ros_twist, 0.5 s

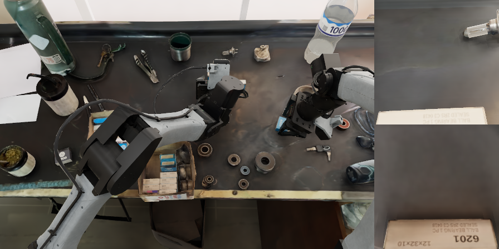R 389 -258 21, 13 33 -94, -94 35 -1, 64. L 521 -56 60, 94 -1 -34, -1 -100 0, 67. Camera -3 0 708, 49 3 -87, 2 -100 -3

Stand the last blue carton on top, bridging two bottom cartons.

right_twist: {linear: {x: 0.000, y: 0.000, z: 0.001}, angular: {x: 0.00, y: 0.00, z: 0.00}}
right_gripper: {position: 0.064}
left_twist: {linear: {x: 0.003, y: -0.002, z: 0.070}, angular: {x: -0.03, y: -0.03, z: 0.00}}
left_gripper: {position: 0.067}
